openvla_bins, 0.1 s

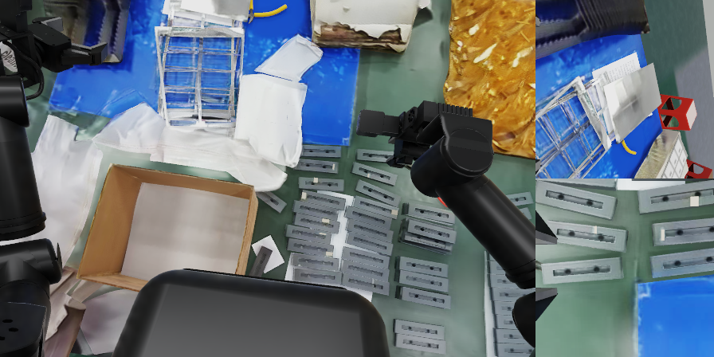R 294 -63 820, -2 17 99, 17 -97 17, 42. L -369 -297 729, 41 -55 73, 86 49 -12, 107. Camera 876, 0 -22 -98

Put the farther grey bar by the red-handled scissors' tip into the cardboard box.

126 128 132 125 128 125 98 128 128 128 128 128 128 255
